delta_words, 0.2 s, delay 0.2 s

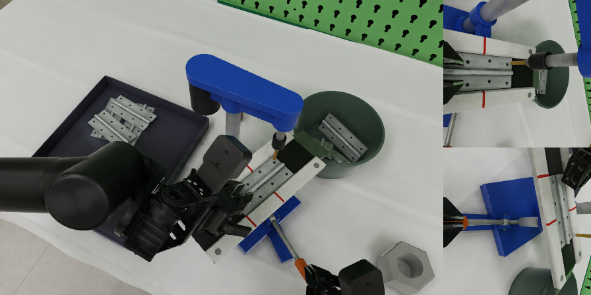R 162 664 131, -31 64 71, 92 1 39, 0. L 35 587 255, 55 69 47, 66 0 -75, 16. Camera 772, 0 86 52, 100 0 0

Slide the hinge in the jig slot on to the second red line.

R right 1 up 13 away 2 tipaway 0 L left 1 down 16 tipaway 0 close 16
